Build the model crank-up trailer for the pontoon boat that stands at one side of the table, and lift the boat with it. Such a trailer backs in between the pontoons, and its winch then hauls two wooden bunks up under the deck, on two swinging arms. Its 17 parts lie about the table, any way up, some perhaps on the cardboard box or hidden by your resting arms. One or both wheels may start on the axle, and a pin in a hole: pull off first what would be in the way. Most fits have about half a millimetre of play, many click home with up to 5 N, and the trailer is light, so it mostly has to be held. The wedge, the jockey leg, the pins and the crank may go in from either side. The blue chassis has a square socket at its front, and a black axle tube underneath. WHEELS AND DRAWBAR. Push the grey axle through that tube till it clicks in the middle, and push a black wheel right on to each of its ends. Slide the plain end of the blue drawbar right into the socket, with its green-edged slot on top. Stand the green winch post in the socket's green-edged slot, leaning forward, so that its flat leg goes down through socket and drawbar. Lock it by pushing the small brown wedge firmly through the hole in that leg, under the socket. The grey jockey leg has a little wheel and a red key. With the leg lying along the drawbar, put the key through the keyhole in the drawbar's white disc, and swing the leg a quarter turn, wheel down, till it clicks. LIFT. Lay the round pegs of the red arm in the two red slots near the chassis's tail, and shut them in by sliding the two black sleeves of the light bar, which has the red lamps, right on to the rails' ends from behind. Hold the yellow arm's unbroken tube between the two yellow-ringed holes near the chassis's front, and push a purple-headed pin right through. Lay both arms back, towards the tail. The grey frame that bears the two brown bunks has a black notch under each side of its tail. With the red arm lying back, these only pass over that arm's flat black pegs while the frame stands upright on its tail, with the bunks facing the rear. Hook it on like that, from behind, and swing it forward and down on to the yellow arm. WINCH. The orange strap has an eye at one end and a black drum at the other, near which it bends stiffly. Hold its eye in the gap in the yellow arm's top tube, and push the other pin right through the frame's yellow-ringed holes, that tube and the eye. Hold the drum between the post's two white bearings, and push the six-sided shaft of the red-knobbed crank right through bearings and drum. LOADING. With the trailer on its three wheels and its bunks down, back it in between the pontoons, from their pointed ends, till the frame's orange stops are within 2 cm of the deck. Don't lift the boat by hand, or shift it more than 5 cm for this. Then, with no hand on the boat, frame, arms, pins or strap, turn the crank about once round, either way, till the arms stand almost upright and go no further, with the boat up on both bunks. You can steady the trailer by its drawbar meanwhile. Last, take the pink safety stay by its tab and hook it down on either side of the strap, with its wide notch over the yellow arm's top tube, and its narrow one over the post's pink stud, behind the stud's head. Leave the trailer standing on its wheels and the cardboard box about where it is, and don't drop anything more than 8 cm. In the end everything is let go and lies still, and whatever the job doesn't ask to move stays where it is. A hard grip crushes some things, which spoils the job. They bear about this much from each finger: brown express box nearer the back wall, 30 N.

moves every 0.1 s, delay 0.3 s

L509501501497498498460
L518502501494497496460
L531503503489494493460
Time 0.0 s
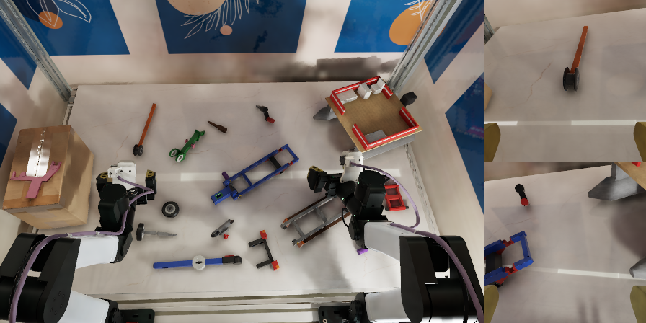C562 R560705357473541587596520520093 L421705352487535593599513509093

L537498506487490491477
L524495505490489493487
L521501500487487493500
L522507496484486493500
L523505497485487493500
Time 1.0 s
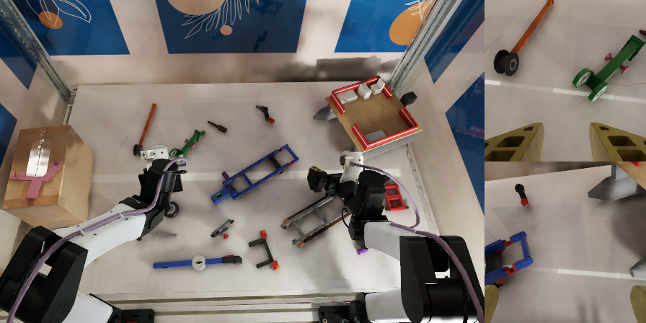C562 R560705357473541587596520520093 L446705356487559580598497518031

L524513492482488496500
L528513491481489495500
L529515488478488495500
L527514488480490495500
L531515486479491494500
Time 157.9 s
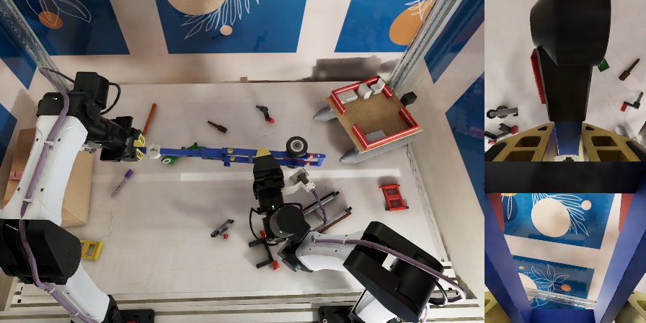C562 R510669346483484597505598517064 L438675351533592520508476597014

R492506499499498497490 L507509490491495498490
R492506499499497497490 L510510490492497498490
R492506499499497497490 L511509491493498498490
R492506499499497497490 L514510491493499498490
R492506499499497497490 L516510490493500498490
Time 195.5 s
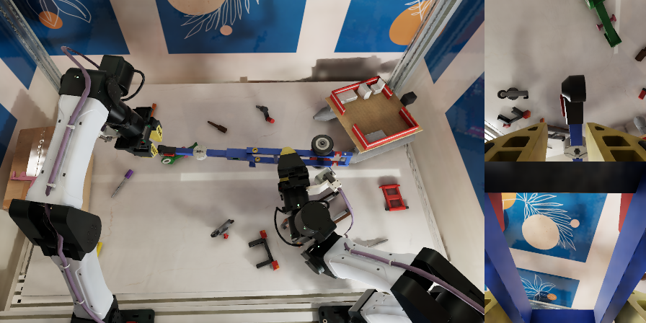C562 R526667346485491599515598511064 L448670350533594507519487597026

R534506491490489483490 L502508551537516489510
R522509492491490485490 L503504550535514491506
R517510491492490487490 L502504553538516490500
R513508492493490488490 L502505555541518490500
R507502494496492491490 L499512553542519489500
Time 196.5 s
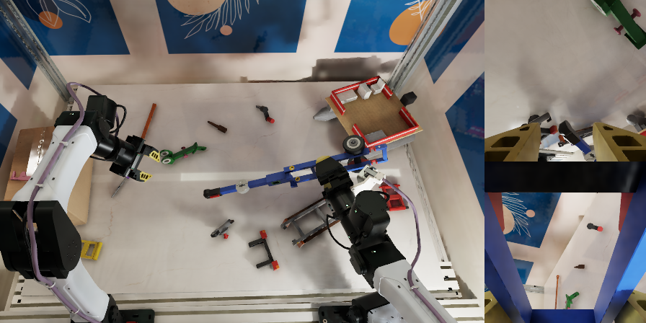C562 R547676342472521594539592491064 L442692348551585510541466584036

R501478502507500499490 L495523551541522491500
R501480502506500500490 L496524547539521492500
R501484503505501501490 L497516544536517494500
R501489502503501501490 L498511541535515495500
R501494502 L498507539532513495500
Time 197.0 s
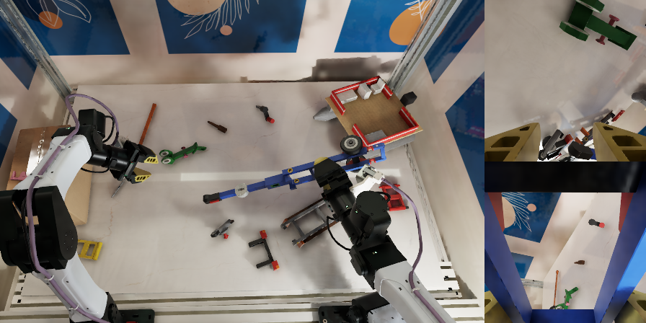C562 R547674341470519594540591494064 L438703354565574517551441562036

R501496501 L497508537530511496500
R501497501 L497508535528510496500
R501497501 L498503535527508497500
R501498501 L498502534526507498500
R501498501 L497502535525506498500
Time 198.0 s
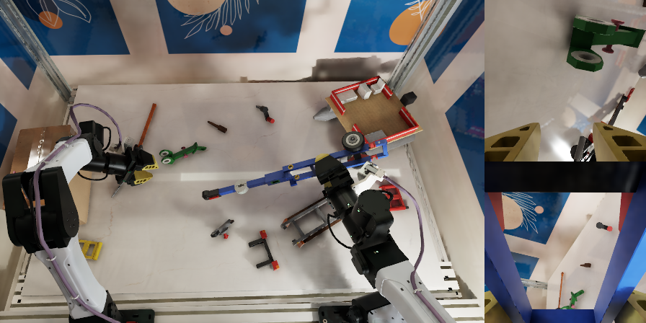C562 R546671342470516594540592497064 L437713357575564516555426539036

L498493536522502499500
L498494535522502499500
L497494535522501499500
L497495533520501500500
L496496530518501501500
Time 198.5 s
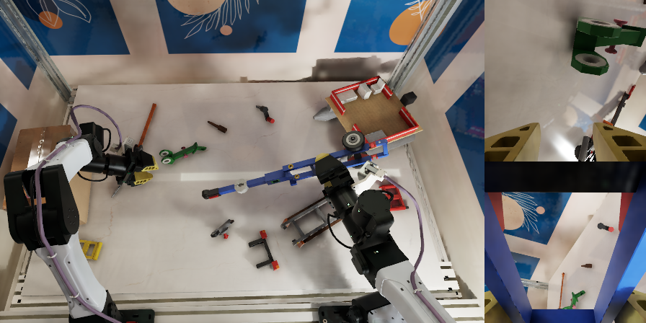C562 R546671342470516594540592497064 L436714357576563516555424535036

L496496526516500502500
L496497522514500502500
L496497518512500502500
L497498514510500502500
L497499511507500502500
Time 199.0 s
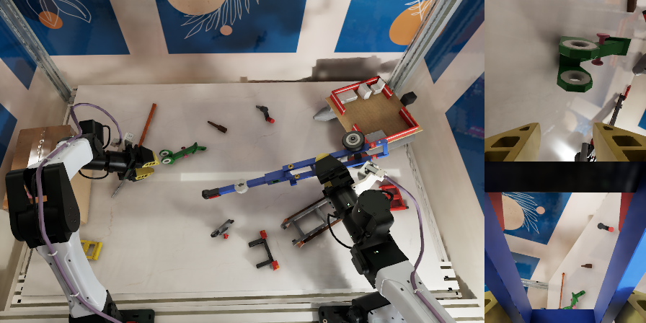C562 R546670342470516594540592497064 L437713362578559521553420528036

L498499508505500502500
L499500504503500501500
L499500502
hold
hold
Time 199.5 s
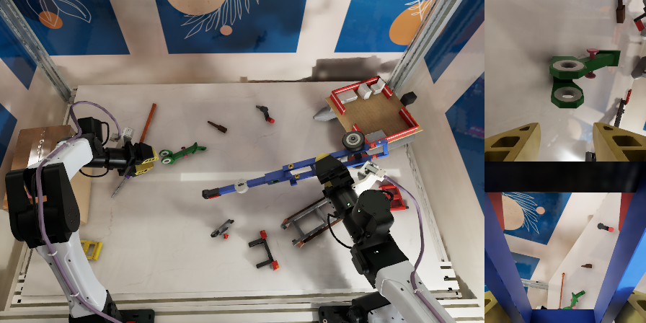C562 R546670342470516594540592497064 L436712365577558526554419521036

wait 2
L507505501
L513509502
L514510502
L516513501498500501500
L518515501
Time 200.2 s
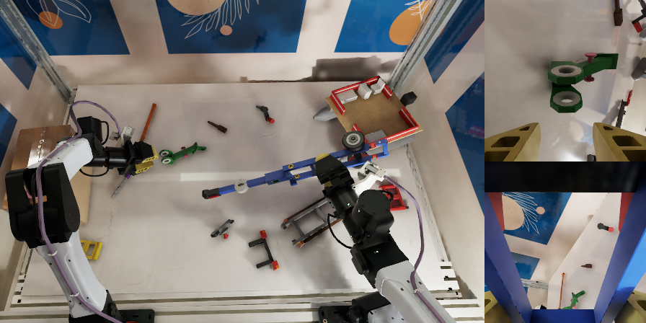C562 R546671342470516594540592497064 L436712366577558527555418519036

L518516501497500501500
L515516501496500501500
L511514500496499501500
L510513500497499501500
L511512500497499501500
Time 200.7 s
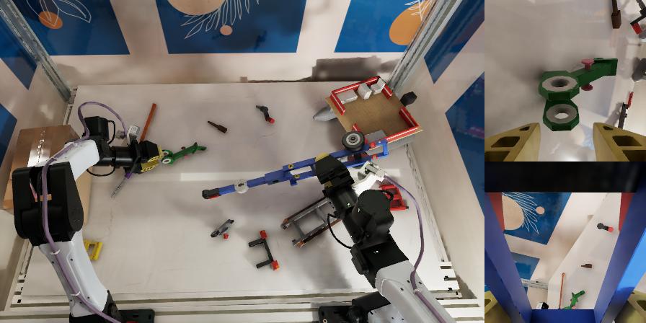C562 R546671342470516594540592497064 L440714368577557528554418517036

L512513500497500501500
L513514499496500502500
L510513498496500502500
L508510498497499502500
L506509498497499502500
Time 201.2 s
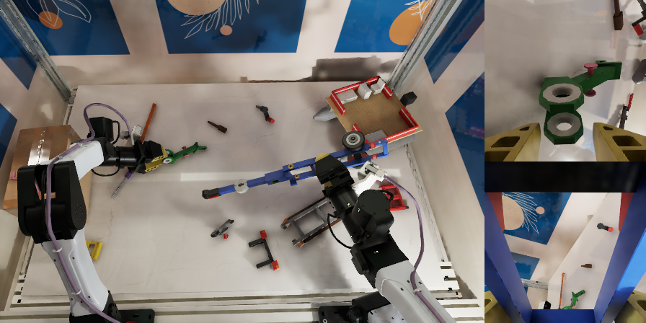C562 R546671342470516594540592497064 L442716369578556528554417517036

L505509498497499502500
L505508497496499502500
L505509497496499502500
L505508497497499502500
L503506497
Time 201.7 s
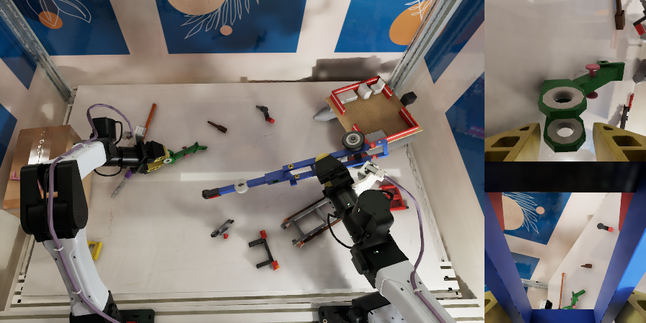C562 R546671342470516594540592497064 L443717370578557528554418517036

L501504499
hold
hold
hold
L500501500
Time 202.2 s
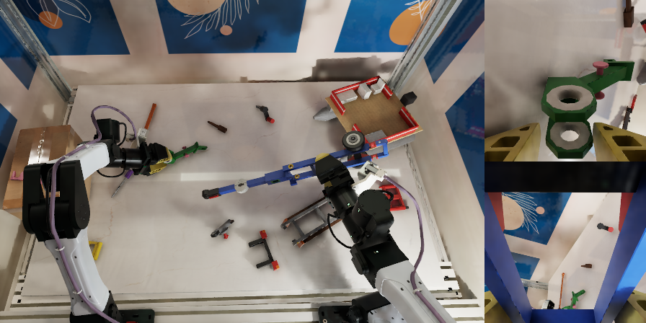C562 R546671342470516594540592497064 L444719369577558527555419520036

L501501501
hold
hold
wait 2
L501501500500501500464
L501501500500501500464
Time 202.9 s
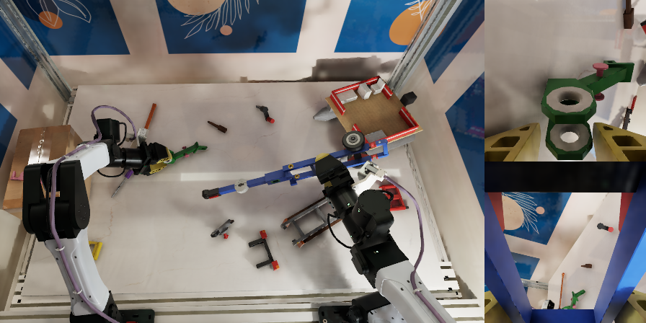C562 R546671342470516594540592497064 L444719369576558527555419520036

L501501499499501500472
L501501499499501500472
L500501499499501500472
L500493499
L500486498
L500479498
L500473499
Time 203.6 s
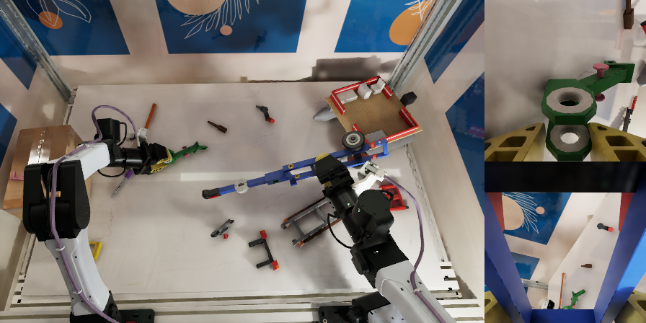C562 R546671342470516594540592497064 L444719369576559527555419520029

L500474500
L500475500
L500475501503500499490
L500476501504500499490
L500476501504500499490
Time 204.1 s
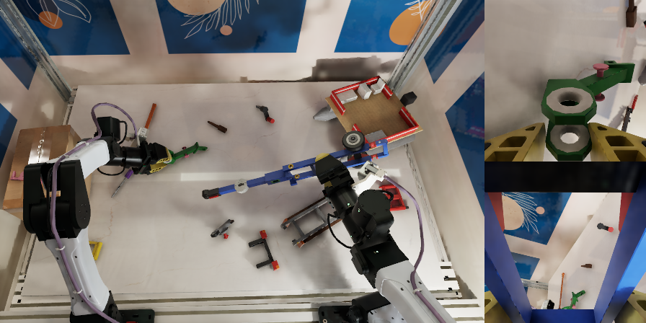C562 R546671342470516594540592497064 L444718369576560525556420522029

L500476501504500499490
L500476502504500499490
L500479502504500499490
L500486502503500499490
L500494502
hold
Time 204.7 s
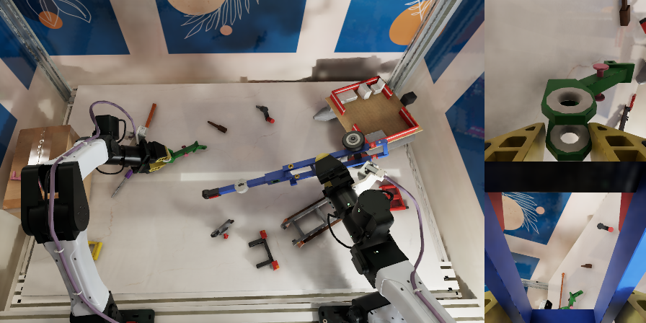C562 R546671342470516594540592497064 L444715368576560526556420521029

hold
hold
hold
hold
hold
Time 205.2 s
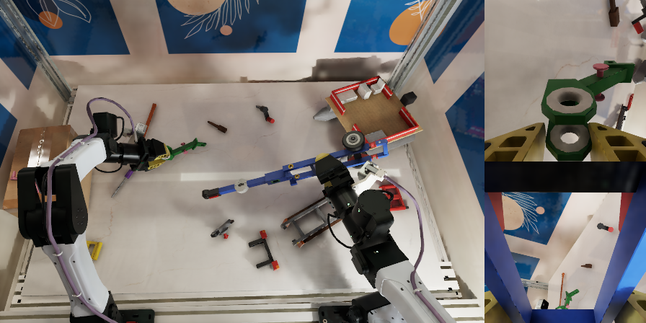C562 R546671342470516594540592497064 L444712369576560527556420520029

hold
hold
hold
L500502500
L500502500
R494504500497500500490 L500502500
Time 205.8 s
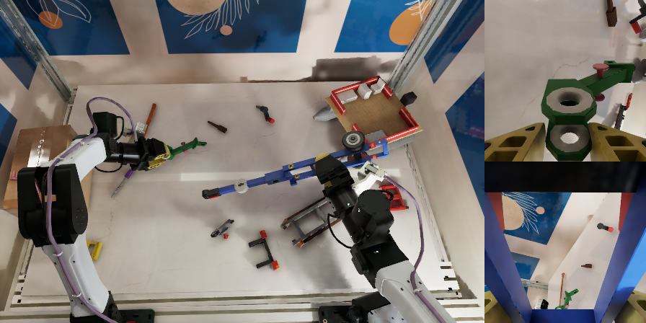C562 R546671342470516594540592497064 L444712369576559527556419520029

R489507500493500499490 L500502500
R482513500486500499490 L500502500
R475520498481499498490 L500502500
R471530496475499497490 L500502500
R472539494471500496490 L500502500
R473543493469501495490 L500502500
R474544491468502495490 L500502500
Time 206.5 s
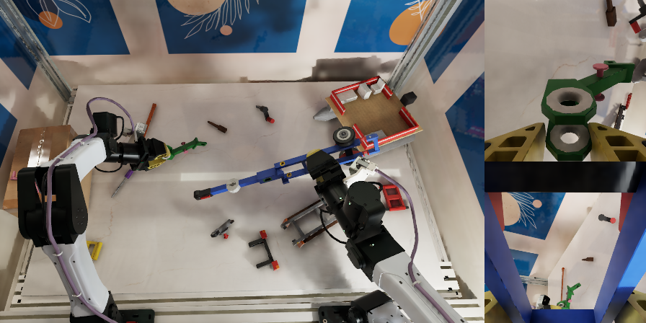C562 R540670343468523592539591491064 L445712369576559527555419520029

R475544489468502494490 L501493495499499502490
R475543487468502494490 L501484491498499504490
R478542485469501494490 L502473482497498508490
R481540484470501494490 L504462474496497512490
R487536482474501494490 L505461473497497512490
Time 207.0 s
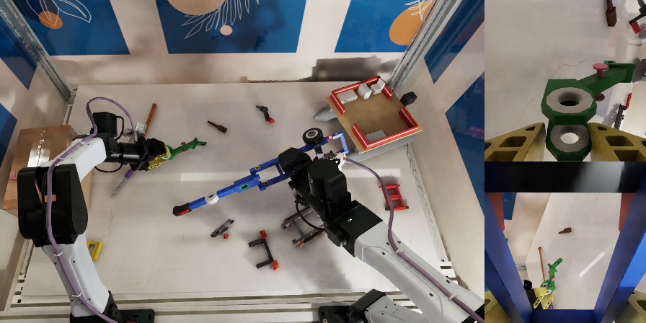C562 R526678344466551579542583464064 L445712369576559527555419520029

R487535480475500494490 L505466467495496514490
R485535478475498494490 L503476461491495516490
R483535478474497494490 L502481457489494518490
R482535477474497494490 L502480454489494519490
R483535475473497494490 L500479453489493520490
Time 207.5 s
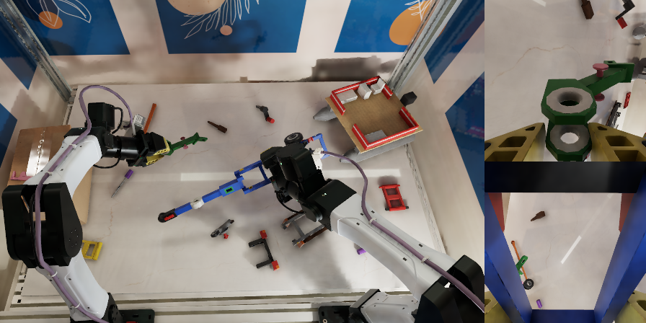C562 R517686345469570565542571444064 L447697363570565529562424520029

R484534474473497494490 L498481453489493520490
R484534472472497494490 L497483453489492522490
R485535470471497493490 L496482453490492523490
R487535469471496493490 L494480457492492522490
R487536467470496493490 L493477457493492522490
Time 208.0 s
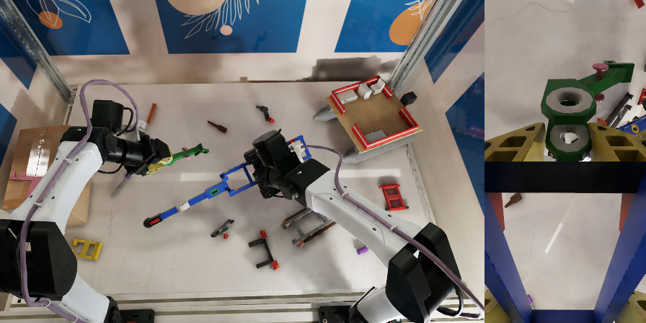C562 R507691346469581549543558431064 L452686349557579524573438529029

R487536465468496492490 L491477456493491523490
R490534464470496492490 L491481459494492522490
R491533462470496492490 L490483457494491524490
R494532460470497491490 L488485456494491524490
R495528463472498491490 L489486455493492522490
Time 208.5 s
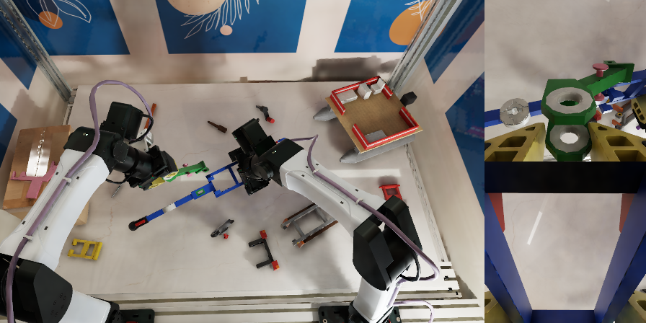C562 R497697348469590531545543422064 L456679335538591518582458537029

R497524466475499493490 L488490454492493520490
R502519467478499493490 L486493457492494519490
R504517469480500493490 L487496458491495517490
R505516474483500493490 L486496459491496515490
R507515477485501494490 L486497461491498513490
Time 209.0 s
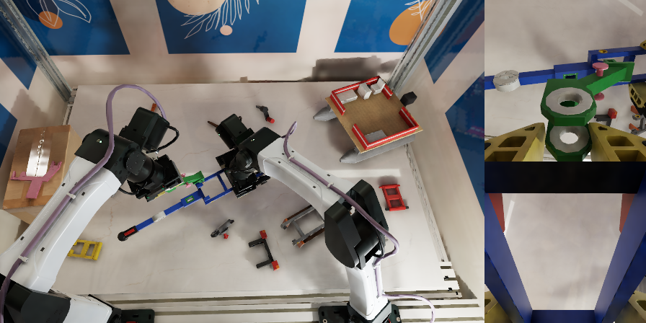C562 R490704345471595512549525417064 L458674326518597518586476545029

R508513478487501494490 L486501462490499511490
R510511476487500494490 L486501472494498510490
R512513474487500494490 L486500480497497510490
R513515473487500493490 L487501481498498510490
R513515473486499493490 L486503479498499511490
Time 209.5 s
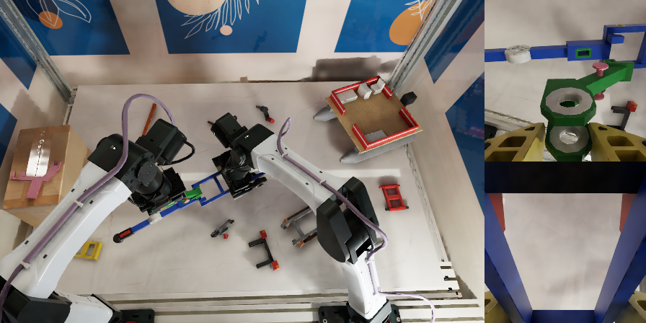C562 R488705344471595507549521415064 L459673317507599511587488548029

R512515474487500493490 L485503479497499510490
R512513477488500494490 L484503481497499510490
R511509481491500495490 L483501484498499509490
R510506484493499495490 L483501486498499508490
R508505486495499496490 L483501487498500508490
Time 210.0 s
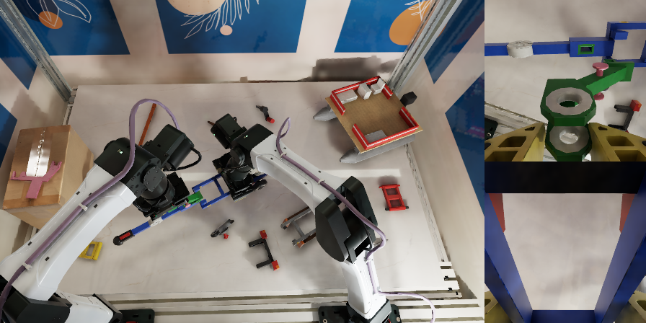C562 R488706342472596503549517414064 L460674314504599510586491550029

R507505489496499496490 L483501488499500508490
R505503492497499497490 L485500491500500507490
R502500496 L489499496501500505490
L493499500501499504490
L497501501
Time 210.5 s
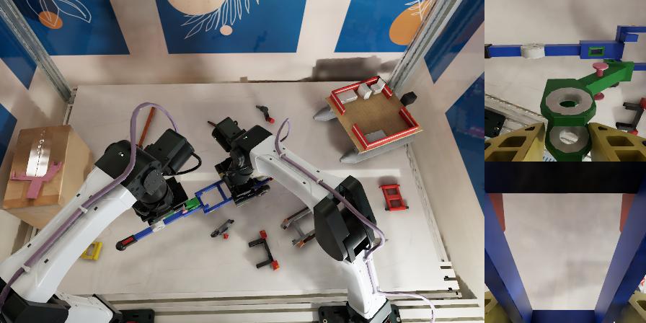C562 R491708339475597497549510413064 L458674311501600507586496550029

L499501502
R499499501
R499499502
R499499502 L501501501
R499499502 L502501501
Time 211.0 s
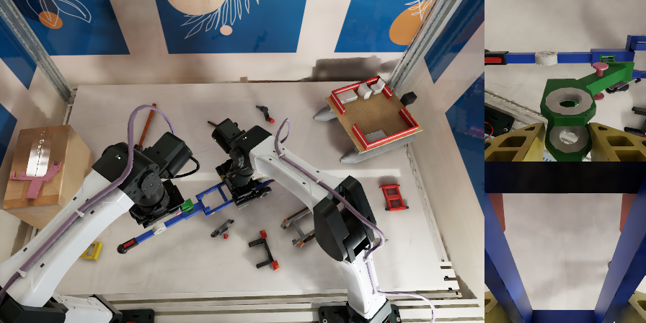C562 R491708338477597495549508413064 L456674310497600508586499551029

R499499502 L502501501
R499499502
R499499502
R499499502
R499499502
R499499502
R499499501
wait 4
L500501502499501498490
L499503504498501496490
L499506504498501496490
L500509504498501496490
L501508503499501497490
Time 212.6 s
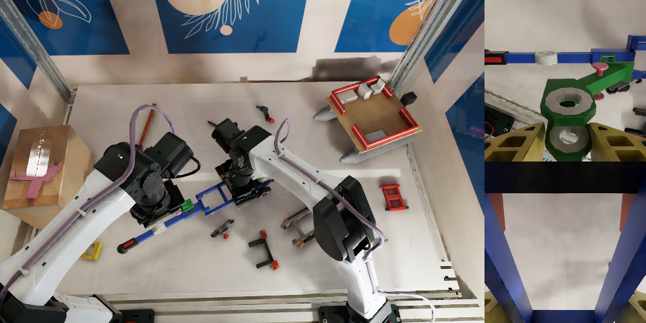C562 R491708338477597495549508413064 L456674310496600508586499551029

L502507503500501497490
L503504504500501497490
L503504504500501497490
L502503504500501497490
L502503504500501497490
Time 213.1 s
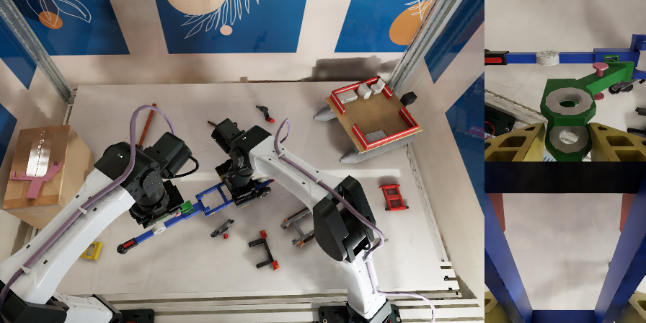C562 R491708338477597495550508413064 L455676310496600506586500551029

L502503503500501497490
L501502502
hold
hold
hold
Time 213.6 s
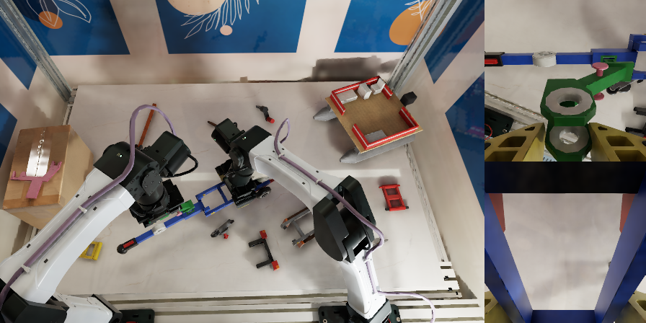C562 R491708338477597495550508413064 L455676311498600506587499550029

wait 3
L499501500
L499502500
L499503500
L500503500
L500503500
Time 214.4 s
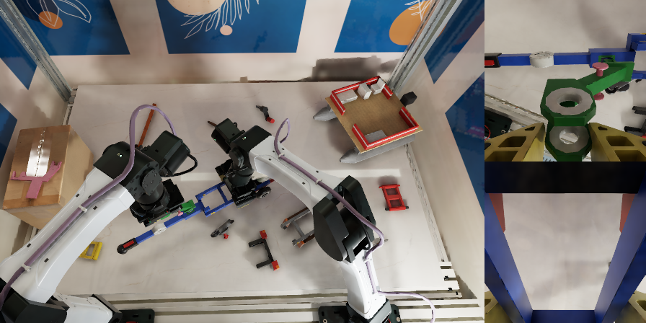C562 R491708338477597495550508414064 L456677311499600505587498550029

L500503500
hold
hold
L500497500
L500497500
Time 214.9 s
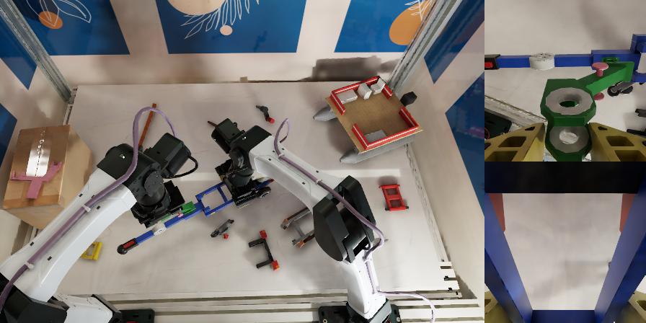C562 R491708338477597495550508414064 L455679311499600505587499550029

L500497500
L500497500
L500497500
L500497500
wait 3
R500499500500500501490 L500504500
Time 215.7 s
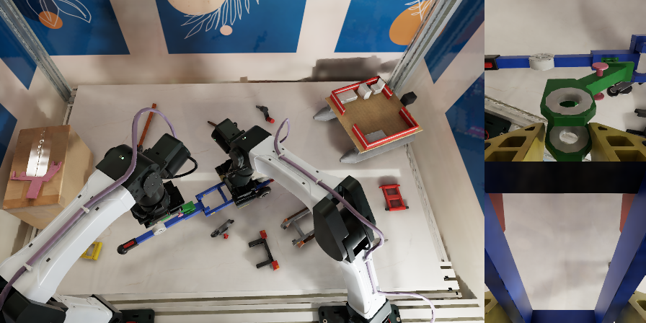C562 R491708338477597495550508414064 L455679311499600505587498550029

R499497500 L500509499
R498496500500500502490 L499514499
R497495500 L499515500500500501490
R497496500 L500512500
R497495500 L500510501
R497495500 L500511500
R497495500 L500511500
